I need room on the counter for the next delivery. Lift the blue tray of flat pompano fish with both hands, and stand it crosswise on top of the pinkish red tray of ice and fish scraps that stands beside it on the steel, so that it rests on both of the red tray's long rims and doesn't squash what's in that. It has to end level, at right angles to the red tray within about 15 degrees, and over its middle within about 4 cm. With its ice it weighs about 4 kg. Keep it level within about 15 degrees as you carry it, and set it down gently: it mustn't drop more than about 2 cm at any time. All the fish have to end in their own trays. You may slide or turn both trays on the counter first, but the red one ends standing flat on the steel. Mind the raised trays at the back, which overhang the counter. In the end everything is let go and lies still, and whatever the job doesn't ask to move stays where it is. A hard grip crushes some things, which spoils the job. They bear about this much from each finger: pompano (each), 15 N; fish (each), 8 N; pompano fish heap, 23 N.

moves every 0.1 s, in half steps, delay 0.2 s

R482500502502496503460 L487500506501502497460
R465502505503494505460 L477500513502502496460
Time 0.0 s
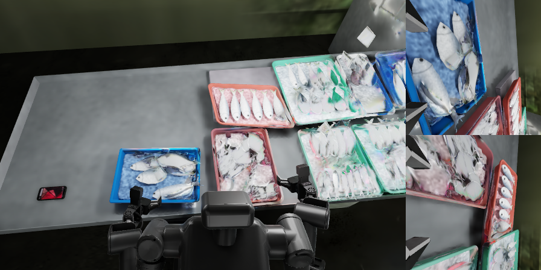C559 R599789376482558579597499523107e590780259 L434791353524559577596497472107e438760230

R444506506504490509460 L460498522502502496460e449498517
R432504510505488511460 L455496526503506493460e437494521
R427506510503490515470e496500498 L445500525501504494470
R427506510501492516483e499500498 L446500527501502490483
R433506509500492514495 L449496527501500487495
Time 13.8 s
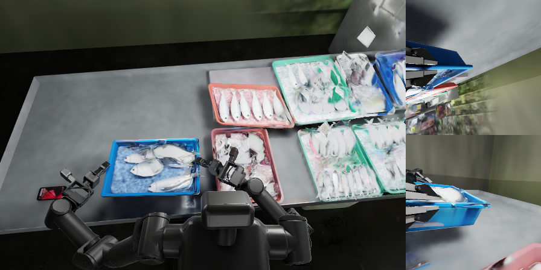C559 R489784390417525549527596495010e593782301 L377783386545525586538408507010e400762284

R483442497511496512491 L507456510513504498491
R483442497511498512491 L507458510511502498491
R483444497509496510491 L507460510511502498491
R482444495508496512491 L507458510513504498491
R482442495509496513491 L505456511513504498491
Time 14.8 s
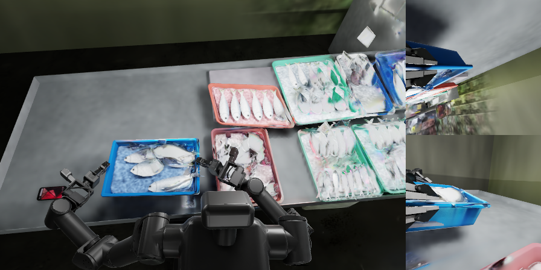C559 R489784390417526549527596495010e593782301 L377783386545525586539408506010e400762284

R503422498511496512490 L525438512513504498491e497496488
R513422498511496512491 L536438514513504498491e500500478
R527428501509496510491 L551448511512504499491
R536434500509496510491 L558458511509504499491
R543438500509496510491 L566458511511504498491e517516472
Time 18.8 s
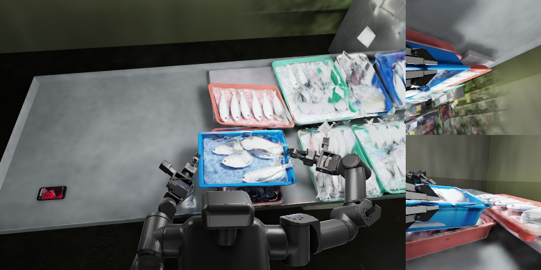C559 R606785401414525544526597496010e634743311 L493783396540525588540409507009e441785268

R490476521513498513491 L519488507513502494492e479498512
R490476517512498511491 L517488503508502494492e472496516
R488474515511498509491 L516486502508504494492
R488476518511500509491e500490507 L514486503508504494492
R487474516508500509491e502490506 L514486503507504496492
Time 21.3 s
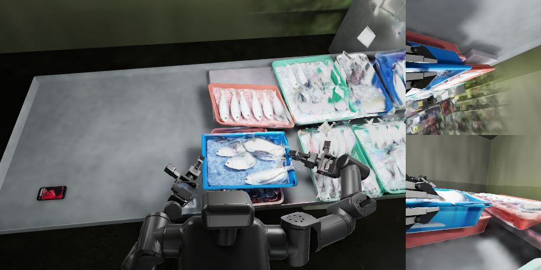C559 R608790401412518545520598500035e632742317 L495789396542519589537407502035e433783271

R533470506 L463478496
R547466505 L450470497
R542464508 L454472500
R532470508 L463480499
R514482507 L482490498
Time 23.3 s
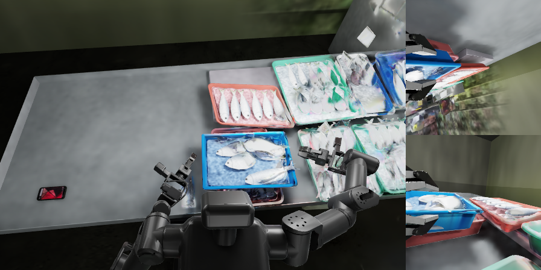C559 R618783402412518545521598501044e631736322 L484782395542519589537407502044e425779269

hold
hold
hold
hold
hold
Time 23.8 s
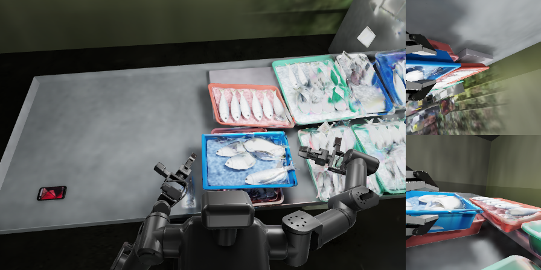C559 R618783402412518545521598501044e631736322 L484782395542519589537407502044e425779269

done
